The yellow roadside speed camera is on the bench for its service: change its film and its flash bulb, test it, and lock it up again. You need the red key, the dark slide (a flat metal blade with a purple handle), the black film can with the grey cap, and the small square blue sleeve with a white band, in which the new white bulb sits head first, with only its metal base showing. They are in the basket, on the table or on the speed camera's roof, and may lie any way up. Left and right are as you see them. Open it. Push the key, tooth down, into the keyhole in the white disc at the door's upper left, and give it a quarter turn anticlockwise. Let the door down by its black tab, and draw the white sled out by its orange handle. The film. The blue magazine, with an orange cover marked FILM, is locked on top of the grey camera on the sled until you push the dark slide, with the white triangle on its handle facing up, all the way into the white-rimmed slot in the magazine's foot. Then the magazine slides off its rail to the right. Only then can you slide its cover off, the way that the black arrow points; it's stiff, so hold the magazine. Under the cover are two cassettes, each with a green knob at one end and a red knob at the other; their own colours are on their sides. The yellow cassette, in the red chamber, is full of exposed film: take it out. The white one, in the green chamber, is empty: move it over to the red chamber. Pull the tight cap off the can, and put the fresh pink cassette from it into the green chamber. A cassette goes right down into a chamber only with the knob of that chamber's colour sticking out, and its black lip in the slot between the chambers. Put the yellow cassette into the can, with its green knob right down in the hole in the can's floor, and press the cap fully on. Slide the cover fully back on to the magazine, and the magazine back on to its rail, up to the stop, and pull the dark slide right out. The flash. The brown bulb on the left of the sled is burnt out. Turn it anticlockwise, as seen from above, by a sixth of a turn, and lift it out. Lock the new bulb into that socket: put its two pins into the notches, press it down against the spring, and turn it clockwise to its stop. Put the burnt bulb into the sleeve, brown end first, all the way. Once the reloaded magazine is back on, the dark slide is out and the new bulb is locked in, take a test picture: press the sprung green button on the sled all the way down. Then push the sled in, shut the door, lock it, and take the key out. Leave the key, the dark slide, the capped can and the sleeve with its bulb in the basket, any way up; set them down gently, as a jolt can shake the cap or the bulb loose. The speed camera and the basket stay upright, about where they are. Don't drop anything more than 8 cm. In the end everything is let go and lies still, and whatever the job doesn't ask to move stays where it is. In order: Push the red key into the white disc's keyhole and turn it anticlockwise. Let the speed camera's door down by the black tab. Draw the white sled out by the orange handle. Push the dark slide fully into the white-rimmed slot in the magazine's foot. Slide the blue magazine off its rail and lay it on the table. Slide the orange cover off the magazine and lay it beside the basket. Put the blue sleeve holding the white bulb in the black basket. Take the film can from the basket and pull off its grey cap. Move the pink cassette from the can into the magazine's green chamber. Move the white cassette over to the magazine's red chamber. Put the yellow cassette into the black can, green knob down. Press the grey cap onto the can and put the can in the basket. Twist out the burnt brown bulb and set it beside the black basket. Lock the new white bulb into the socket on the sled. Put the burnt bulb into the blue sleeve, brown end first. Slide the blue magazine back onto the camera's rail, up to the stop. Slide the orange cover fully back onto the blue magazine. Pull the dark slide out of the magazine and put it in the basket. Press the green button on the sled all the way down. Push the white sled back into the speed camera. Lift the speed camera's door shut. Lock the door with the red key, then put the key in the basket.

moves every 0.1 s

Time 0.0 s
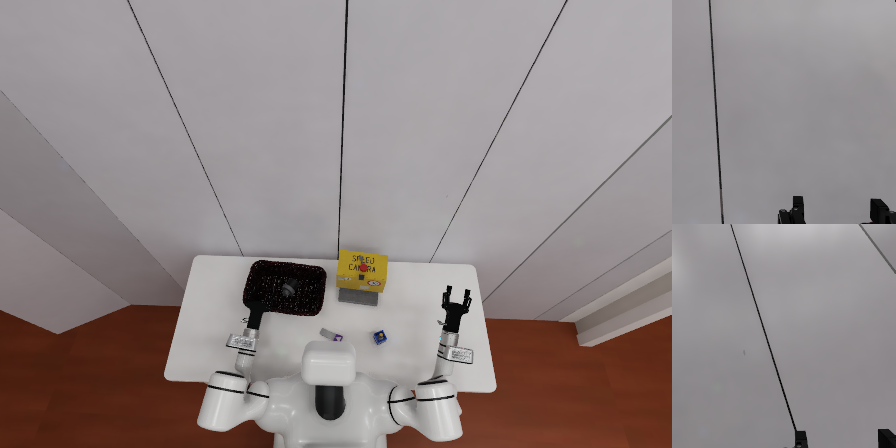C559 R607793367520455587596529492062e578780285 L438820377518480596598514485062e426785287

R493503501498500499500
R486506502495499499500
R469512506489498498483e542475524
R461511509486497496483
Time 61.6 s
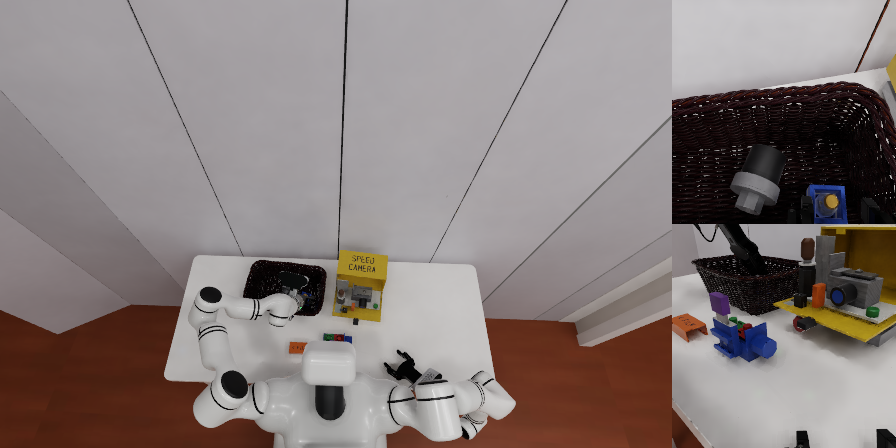C559 R556853323442547566575499566060e603764284 L475839377516587547597496475047e416739333

L484473496493486486500
L479474493489479479500
L471477491486475478500
L473476490485475478500
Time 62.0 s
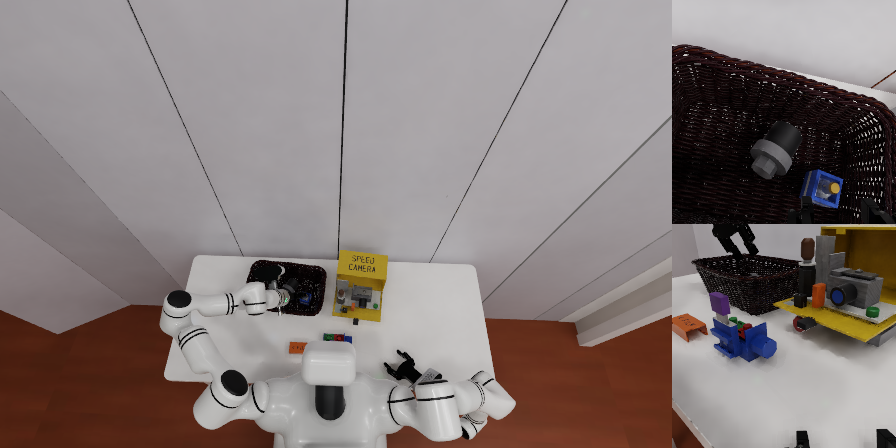C559 R556853323442547566575499566060e603764284 L468829373529588537594467506047e402729326

L474475490483475479500
L474474492482475480500
L476475494482473481500
L477478493480472482500
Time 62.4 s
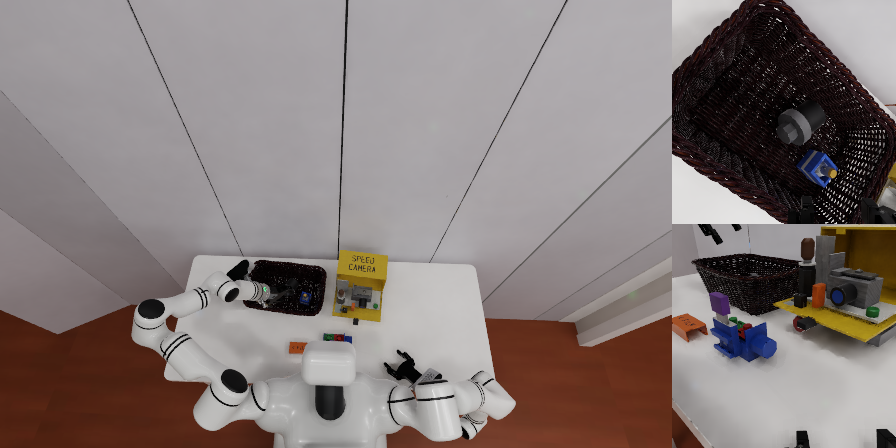C559 R556853323442547566575499566060e603764284 L459818370543587525573451548047e392719316

L478486492479472483500
L481491494479471484500
L485496496480471485500
L487498500481470486500
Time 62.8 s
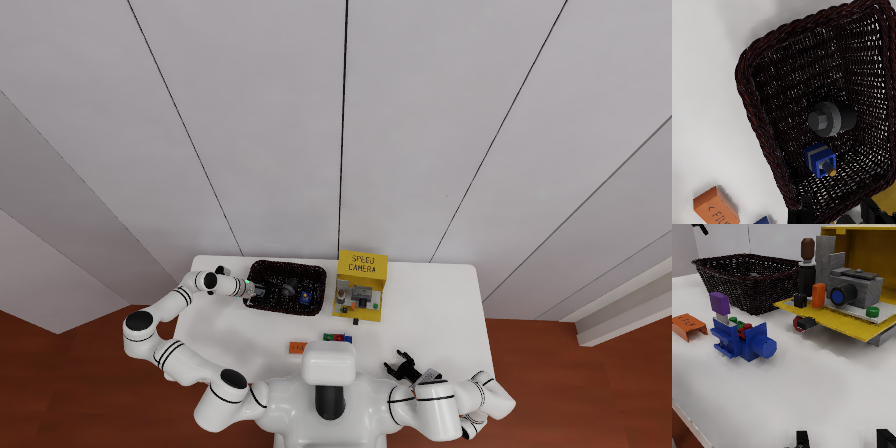C559 R556853323442547566575499566060e603764284 L453815368551584519539457582047e388721311

L487500500481470486500
L489500501480471486500
L489500501479472486500
L490499501479472486500
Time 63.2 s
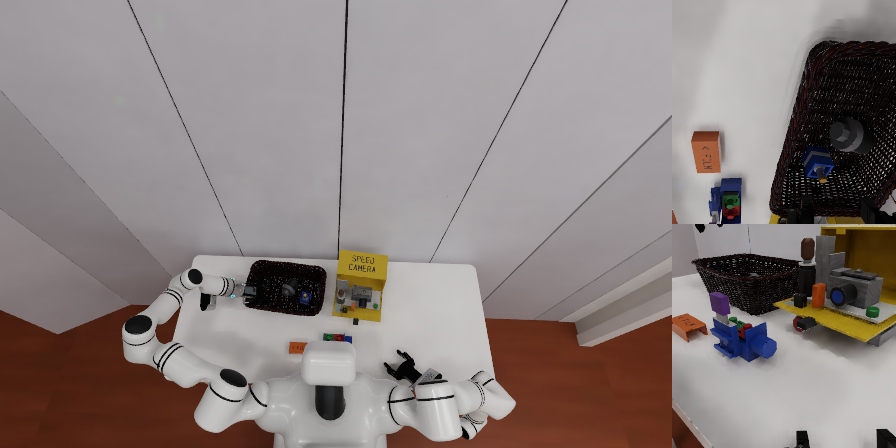C559 R556853323442547566575499566060e603764284 L447815369559579518486487598047e387724309

L492504503479472487500
L493509506480472487500
L498517511482471488500
L501525515483470489500
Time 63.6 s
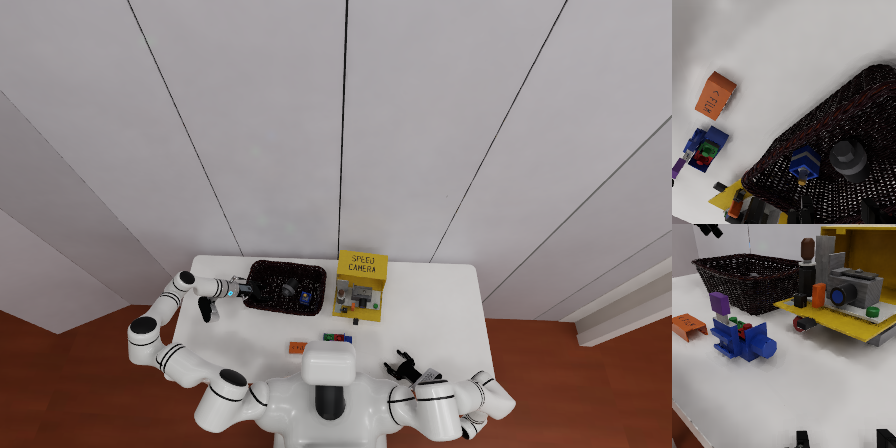C559 R556853323442547566575499566060e603764284 L444819372563575521451517585047e387729309

L504529519485470488500
L505531520486470488500
L505528516488475490500
L505522514491481492500
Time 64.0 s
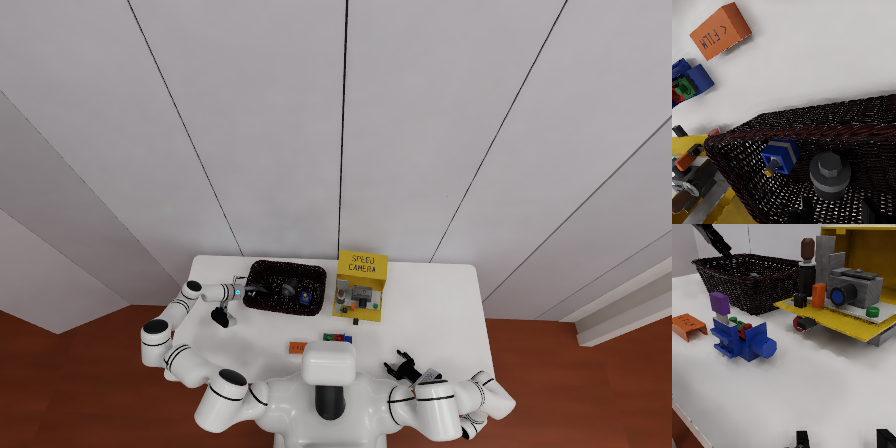C559 R556853323442547566575499566060e603764284 L445832380562571533425544549047e390740311

L503514510494487494500
L503509505496492496500
L501504503498496498500
L500501502
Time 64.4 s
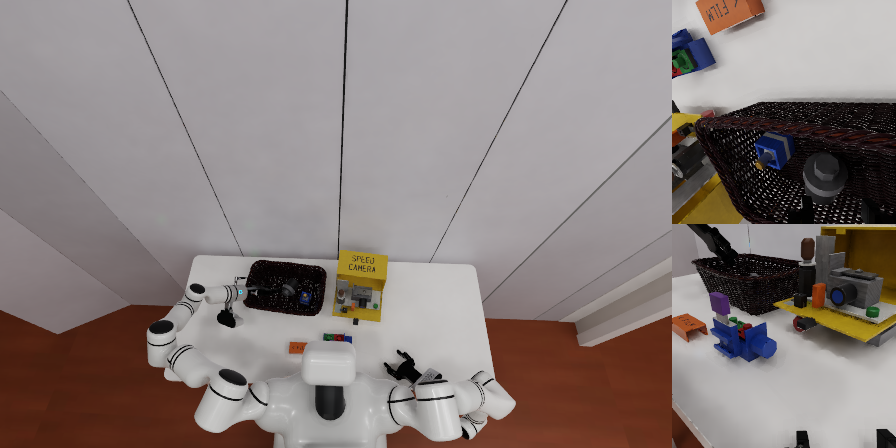C559 R556853323442547566575499566060e603764284 L446835382562570536422549539047e392744311

hold
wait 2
L504510498500500499500
L510521495500500498500
L515526494
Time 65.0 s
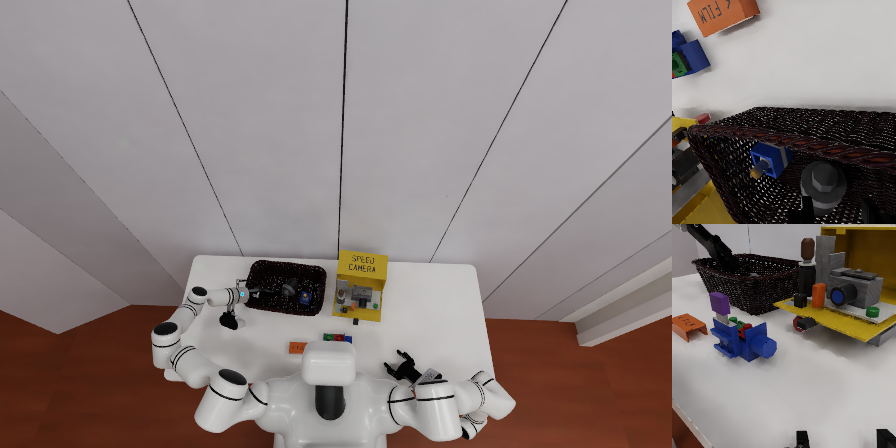C559 R556853323442547566575499566060e603764284 L447839382563569536423550539047e394747311

L517524497499500497500
L515518502
L515513504
L514509507
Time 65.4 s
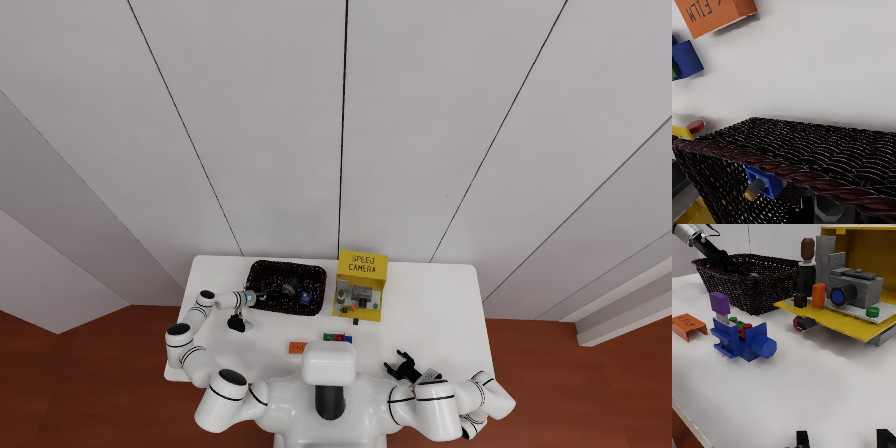C559 R556853323442547566575499566060e603764284 L453848382564568536424552538047e400755313

L513510506
L509506503
L505501501
hold
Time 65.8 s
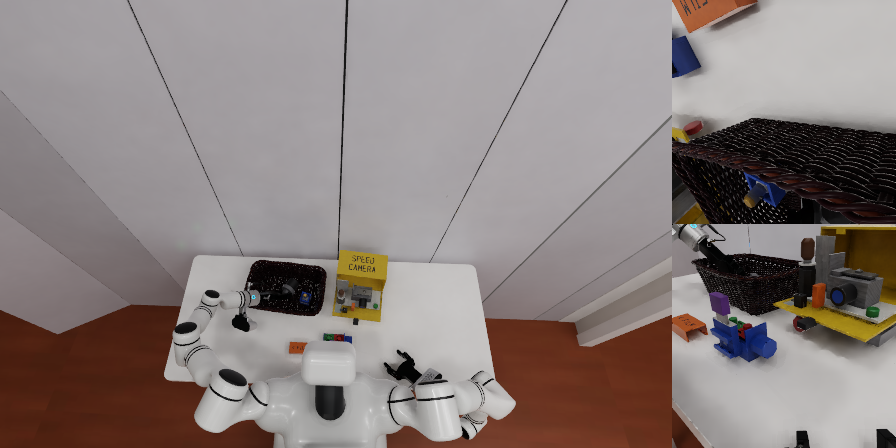C559 R556853323442547566575499566060e603764284 L456850383565568535424553538047e403757314

hold
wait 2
L499500500501500501460
L499500500500500500460
L498500499500500500467
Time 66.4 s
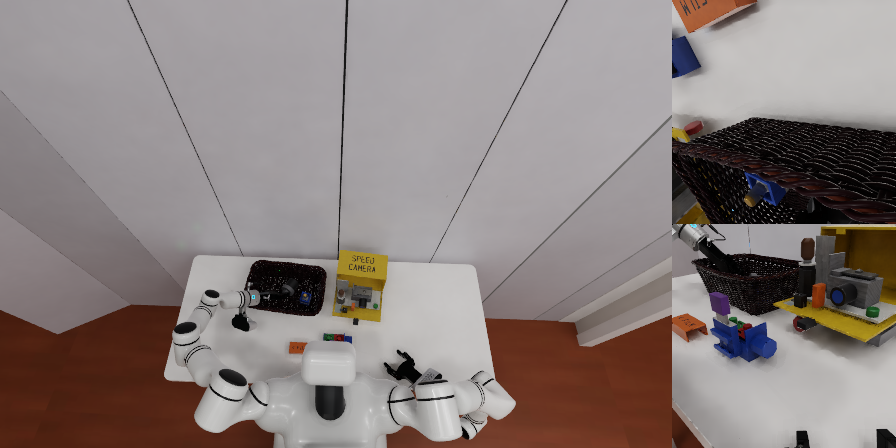C559 R556853323442547566575499566060e603764284 L456849383565568535424552538027e403757314

L500500500500500500475
L500501500500500500475
L500500500500500500475
hold
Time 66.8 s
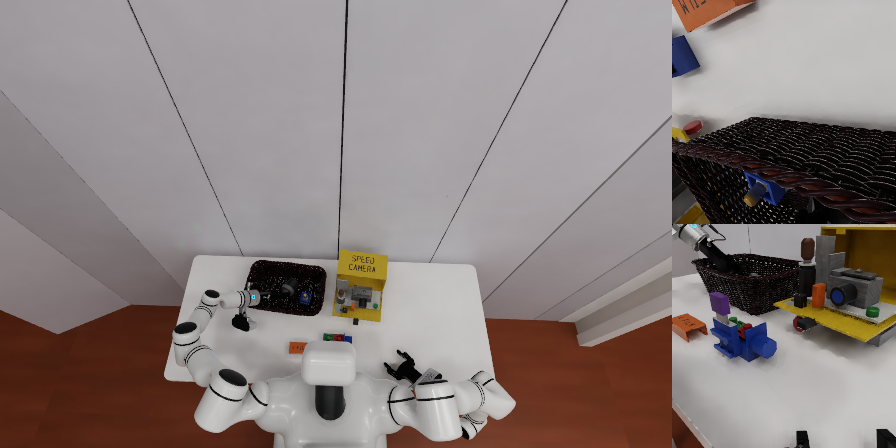C559 R556853323442547566575499566060e603764284 L456849383564568536424552538027e403757314

hold
hold
hold
L499493500
L499485500
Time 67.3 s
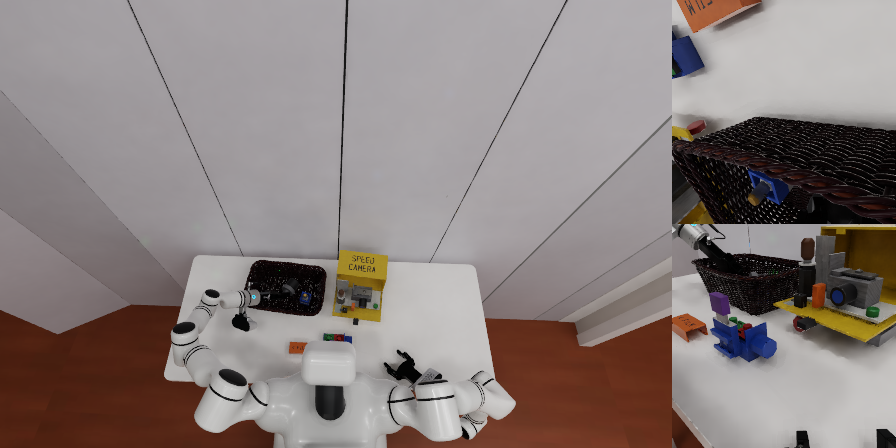C559 R556853323442547566575499566060e603764284 L456848383565568535424553538027e401755314

L499475501
L498470500
L508461492495495498490
L518456483489491496490
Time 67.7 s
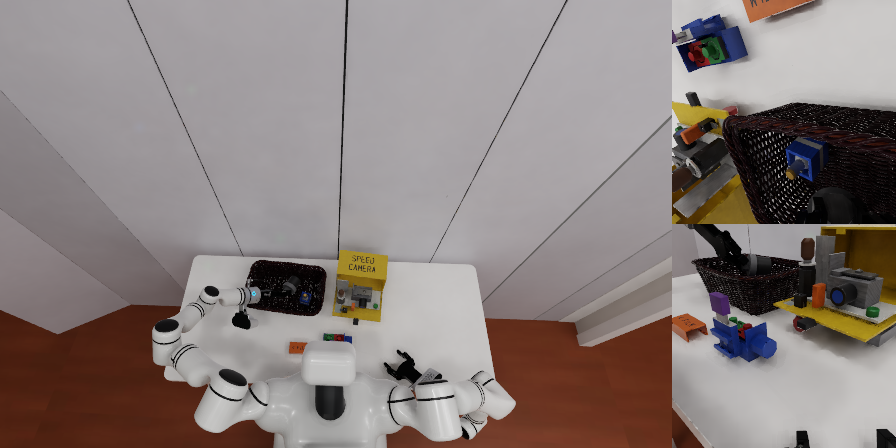C559 R556853323442547566575499566060e603764284 L460835378565568533424558530027e394743313

L525451479488490494490
L525449481488489494490
L532456478484487494490
L537462479482485493490
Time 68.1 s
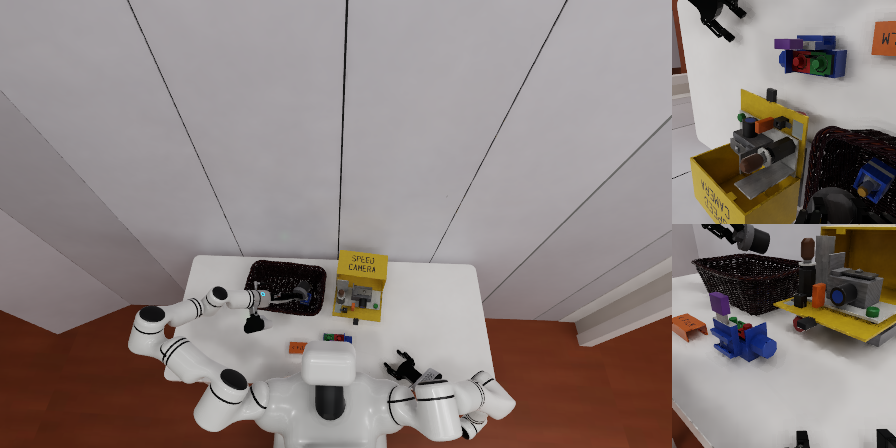C559 R556853323442547566575499566060e603764284 L473817366566570528428569499027e392724316

L546473479479483491490
L551484477476481490490
L558490474474480490490
L561494472471479490490
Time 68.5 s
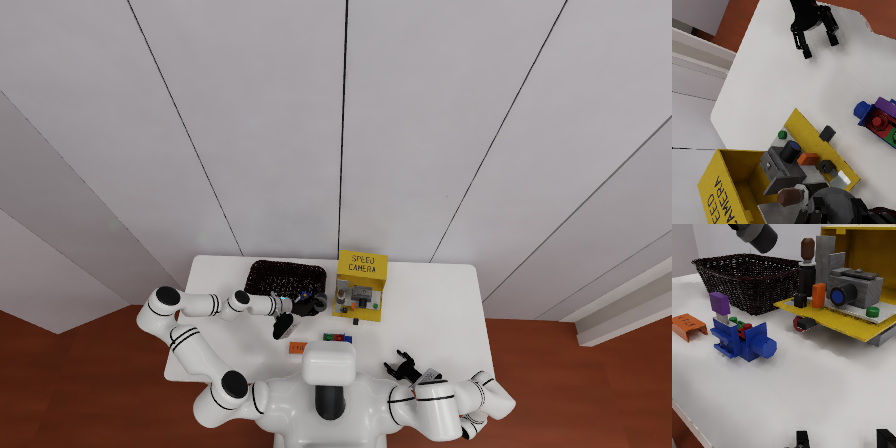C559 R556853323442547566575499566060e603764284 L493812355567571521445567451027e402715325

L562496471471480491490
L562497468471480492490
L558503469472481493490
L554509472473482494490
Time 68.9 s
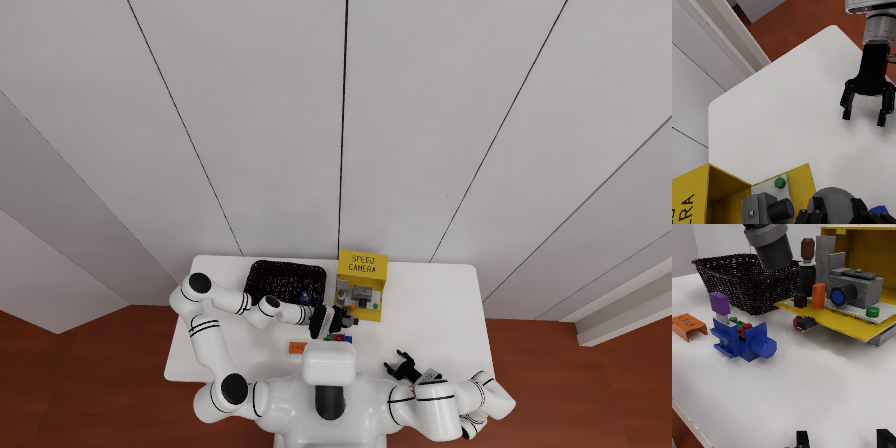C559 R556853323442547566575499566060e603764284 L516812343569571512473542413027e417719335

L545522479476484496490
L540532483479487496490
L534541487481488497490e526550503
L531545487482489497490
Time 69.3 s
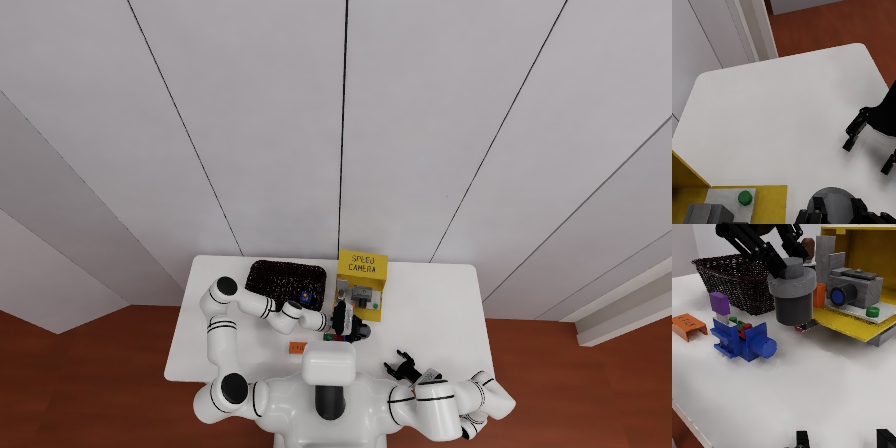C559 R556853323442547566575499566060e603764284 L529823340570571507490519402027e428733338

L526543487483490498490
L523539487486492498490
L516529490492496498490
L508524492497500499490
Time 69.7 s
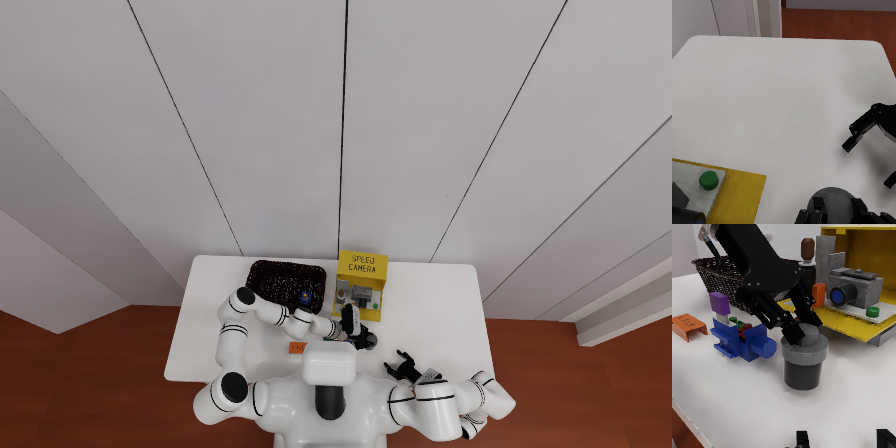C559 R556853323442547566575499566060e603764284 L537841337570571502503501400027e437747336

L504514496
L503506496
L502502497
L501501498
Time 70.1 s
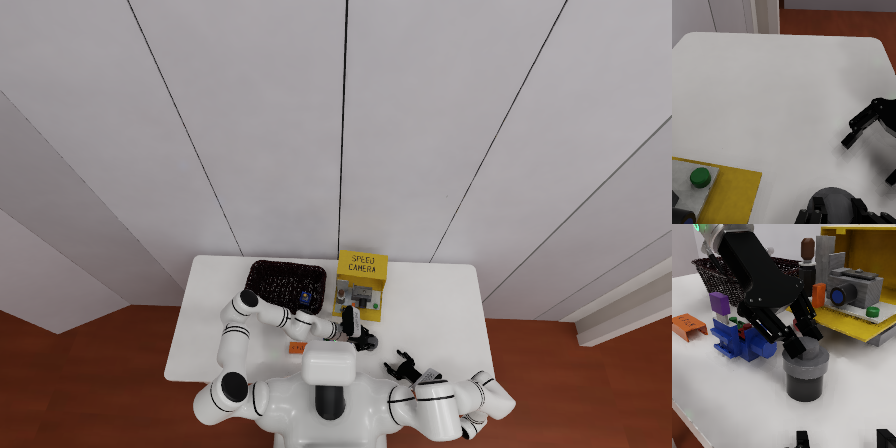C559 R556853323442547566575499566060e603764284 L538843336571571502502500400027e439749335

L500501498
L500501498
L500501498
L500501498
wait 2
R493500503500502500500
R486499506500503501500
R470498514499507502500
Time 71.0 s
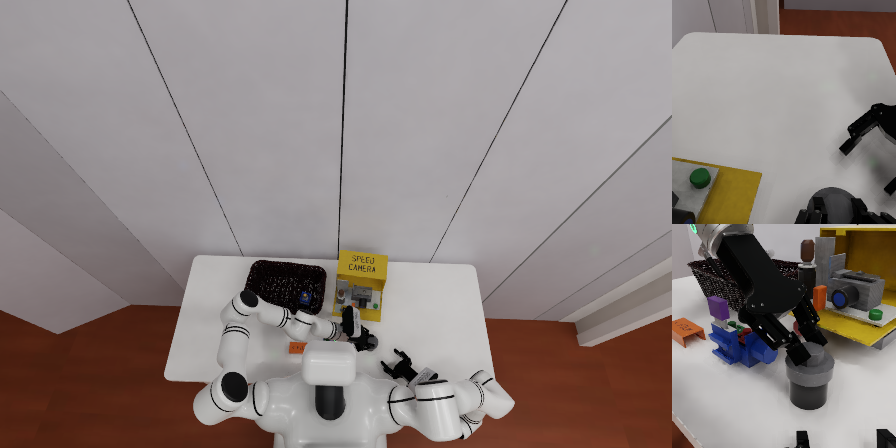C559 R552853325445547569578499563060e602765285 L538843336571571502502500400027e439749335

R459498521499511501500
R460500520499510502500
R470503517499507502500
R480506515499503501500
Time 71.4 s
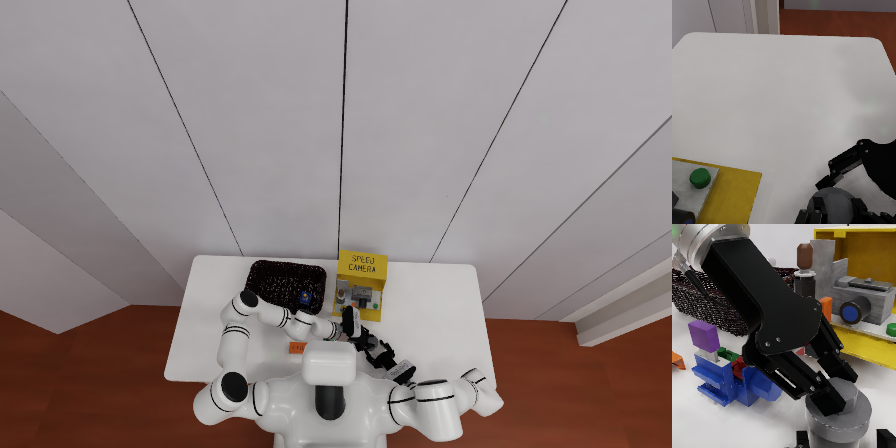C559 R538854334452547574585501553060e598768287 L538843336571571502502500400027e439749335

R486508513
R494505509
R497501503
R499500500500500500460
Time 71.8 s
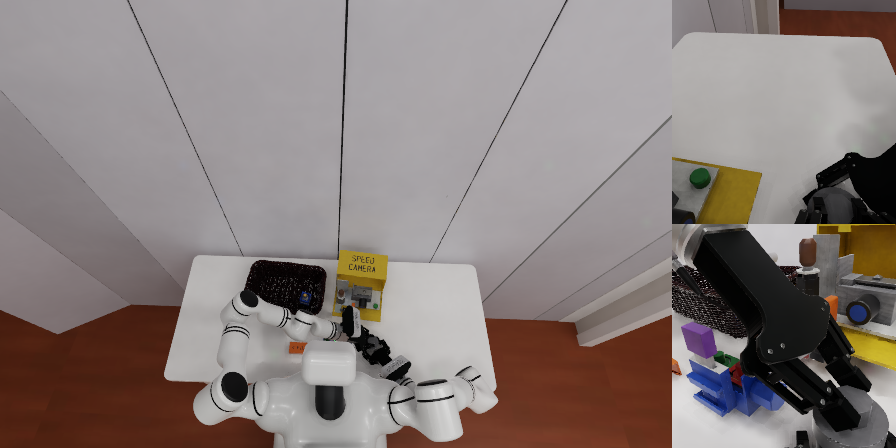C559 R536855337452547574585501553054e596769288 L538843336571571502502500400027e439749335

R500500500500500500460
R500500500500500500460
R500500500500500500460
R500500500500500500460
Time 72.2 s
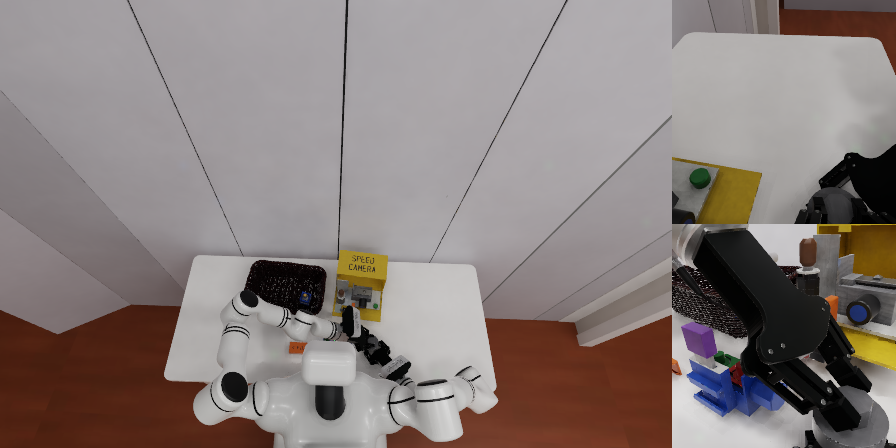C559 R536855337452547574585501553045e596769288 L538843336571571502502500400027e439749335

R500500500500500500460
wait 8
L500497499
L500493499
L500486499
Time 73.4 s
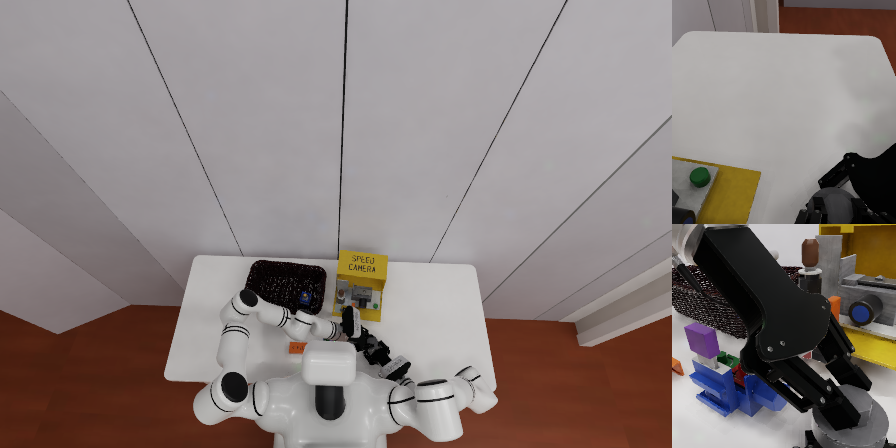C559 R536855336452547574584502554045e596769288 L537842336570571502502500400027e438748336

R501501501 L502479500
R501501501 L502480500
L500483504
L499490504
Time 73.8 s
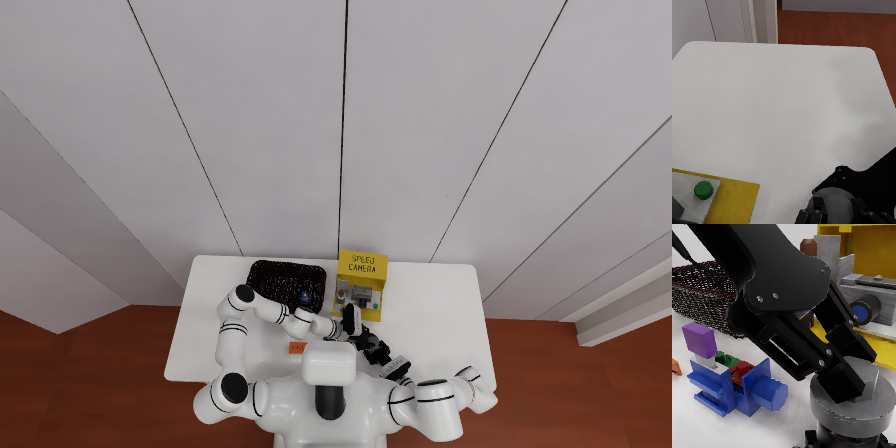C559 R536855337452547574585501553045e596769288 L538835335570571501502500400027e437744337

L500495503
L500498502
L501498501
L501498502
L501498501
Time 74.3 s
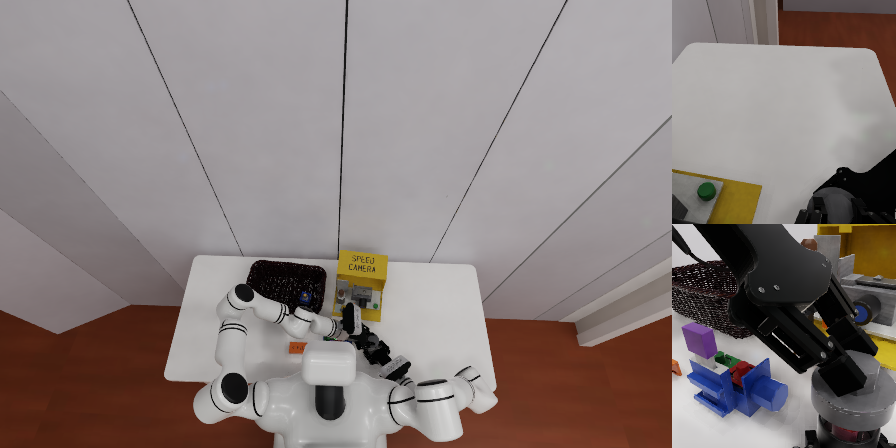C559 R536855337452547574585501553045e596769288 L538835335570571501502500400027e437743337

hold
hold
hold
hold
R500500500500500500514
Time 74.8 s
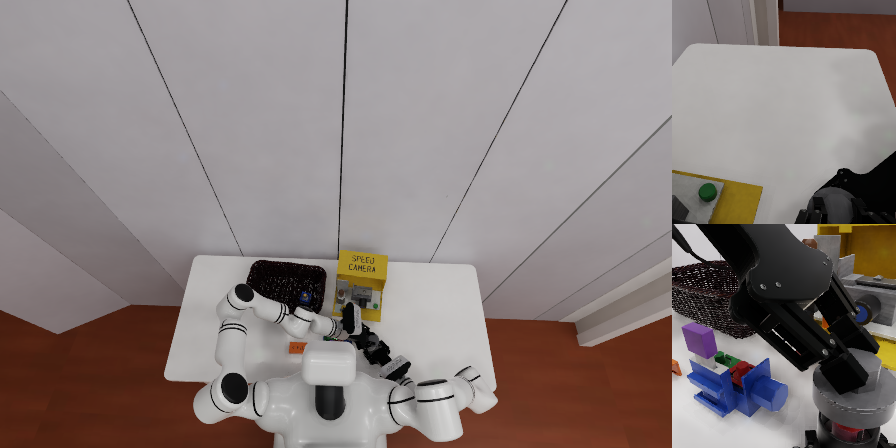C559 R536855337452547574585501553045e596769288 L538834335571571502502500400027e437743337

R500500500500500500512
R500500500500500500510
hold
hold
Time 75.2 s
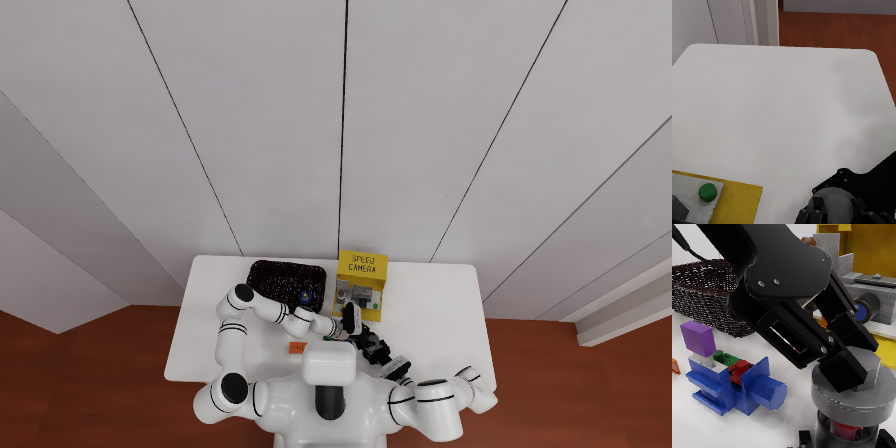C559 R536855337453547574585501553056e596769288 L538834335571571502502500400027e437743337

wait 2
R503496495 L494496501
R507493490 L487492502500499500490
R514489482 L470484504
R519486477 L456478506500497500490
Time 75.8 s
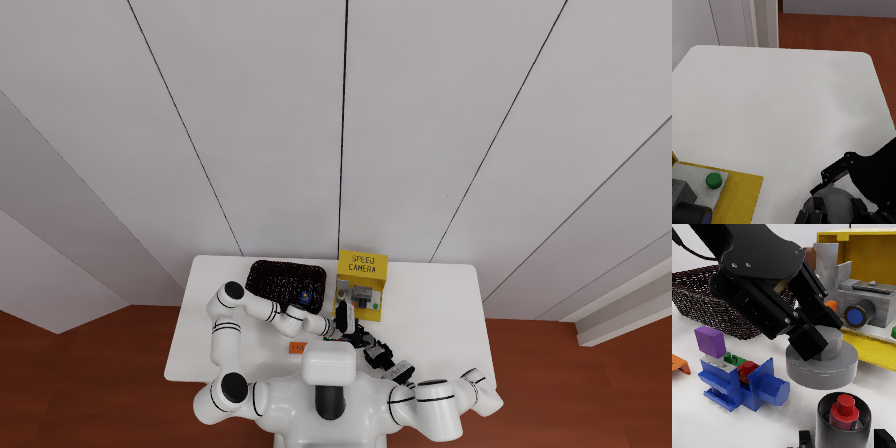C559 R539852331452546574585502553056e599767286 L530829335571570501503499400027e428738337

R517492476493503501467 L444479509501496501490
R513498479487506502467 L439482509501496501490
R507504484480510503478 L435492506501496501490
R504508487475513504494 L434499503501496500490
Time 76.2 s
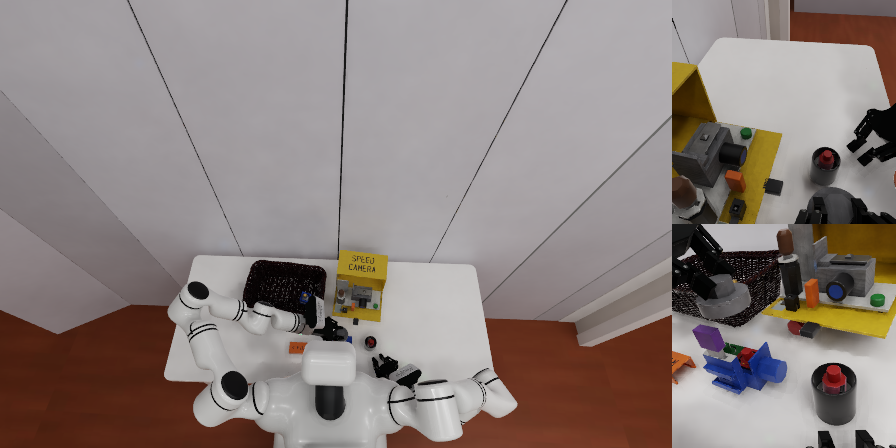C559 R542851323457560568590518541024e605761286 L506823337571571505507500400027e409728331

R499501494475515504500 L433506499500496500490
R498496498475516503500 L434507499500496500490
R496491502476517503500 L434507499501496500490
R496490504476518501500 L433507498501496500490
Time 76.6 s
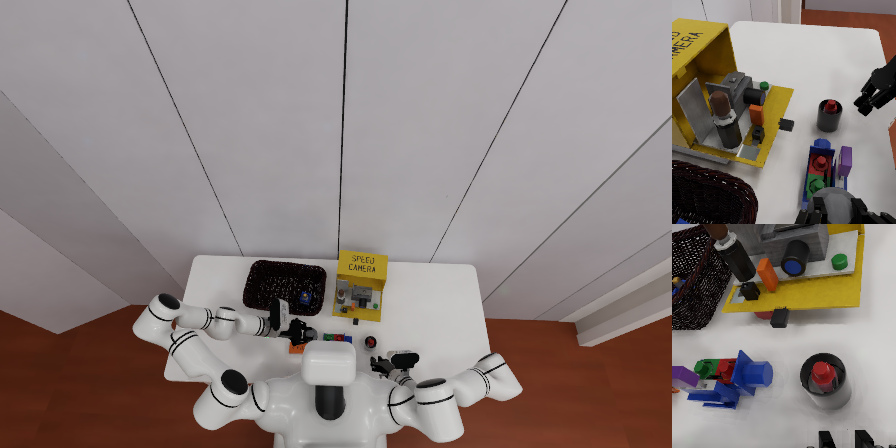C559 R540850322468580551594533507023e607753296 L479826337571570509512500401027e396722320

R495489504477519500500 L435512496500496500490
R494488504478520499500 L438516495500496500490
R494488503479520498500 L446527490500497500490
R492487503480520497500 L452536487500497500490
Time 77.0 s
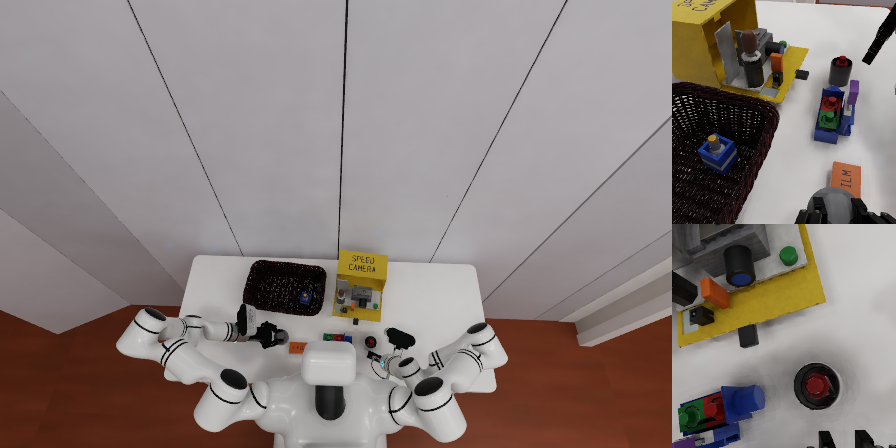C559 R538845323481593531590529467023e599745313 L454835337569571513517502401027e389725312

R492483506481521495500 L465540485
R491479509481522494500 L474539486499498499490
R490473515483521493500 L490532490
R489468519485521492500 L500525493
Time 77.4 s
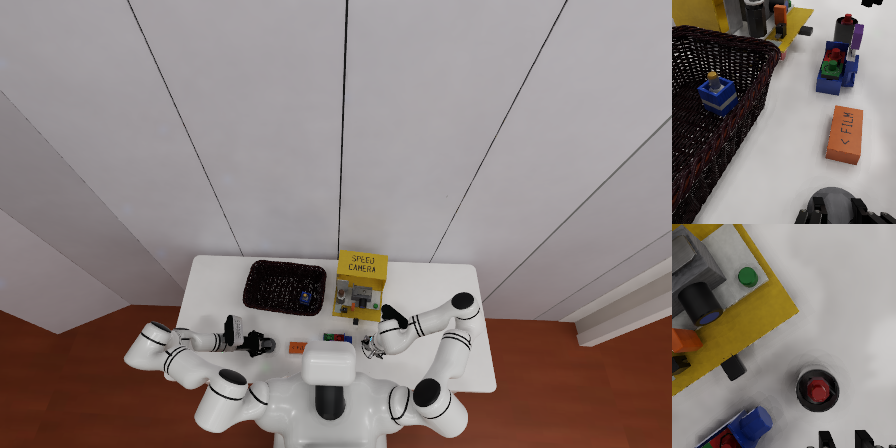C559 R534836327495600507575509434023e587732328 L444849334569571515520501402027e389738309

R490475516490515494500 L505515497
R494484510494509496500 L504508498
R499493504497504497500 L502503498
R499497502
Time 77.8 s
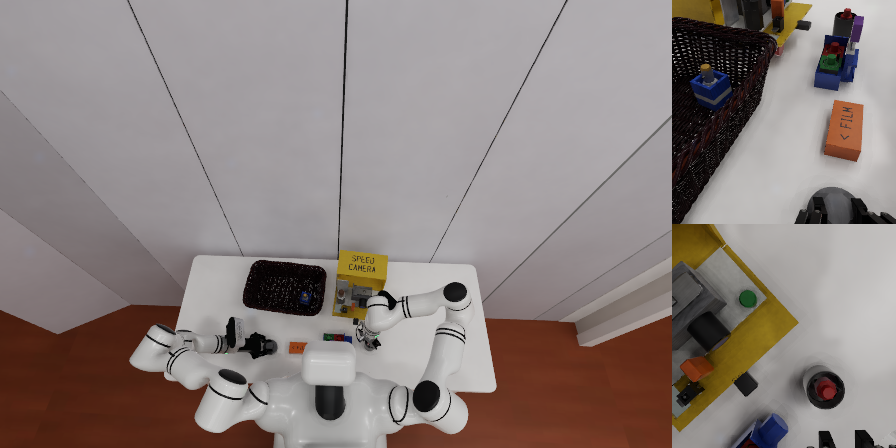C559 R532830331500600500566500425023e580725332 L445852333570570515519501402027e390742309

L500501499500501499514
L501501499500501499513
L501501498499500500510
hold
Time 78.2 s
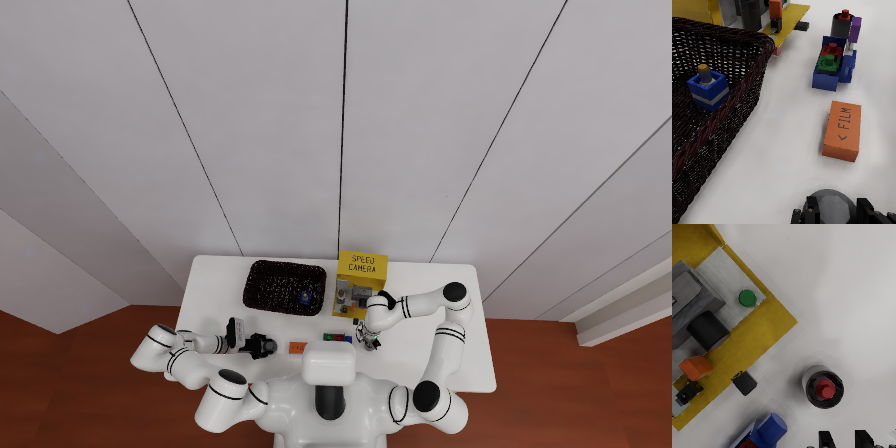C559 R532830331500600500566500425023e580725332 L445853333570570514519500402038e390743309

hold
hold
hold
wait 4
R505511505500494500500 L495494499
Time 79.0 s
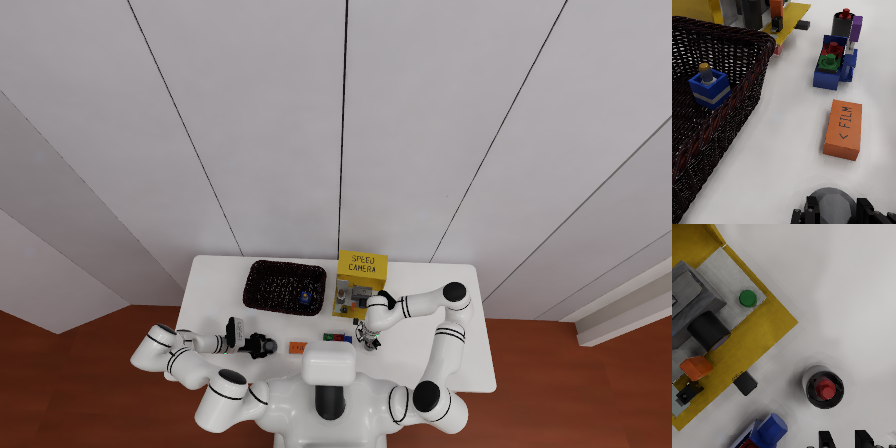C559 R533831332500600500568500427023e580725332 L444852333570570514519500402038e390742309

R511522510501488500500 L490488498
R511530509500488501500 L486486498
R508532507499489501500 L485486498
R504527503500495501500 L491492498
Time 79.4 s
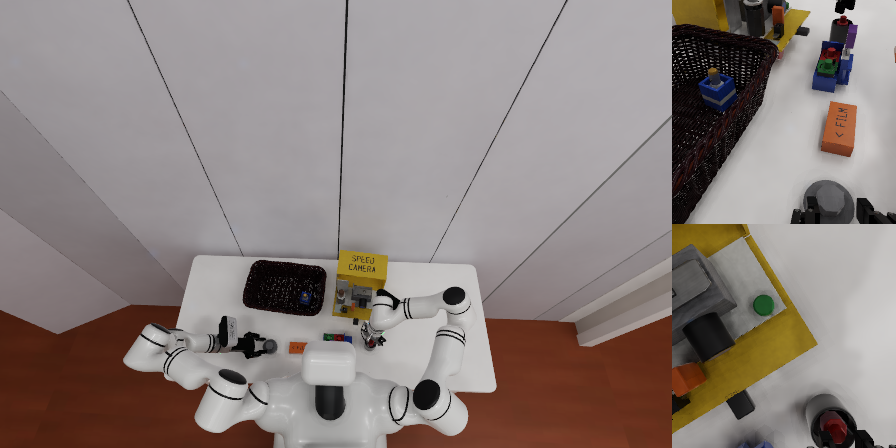C559 R537842336500600501580500439023e582731330 L440847333570570514519500402038e388738308

R499522499 L497497499
R498512497
R498504498
R498501499
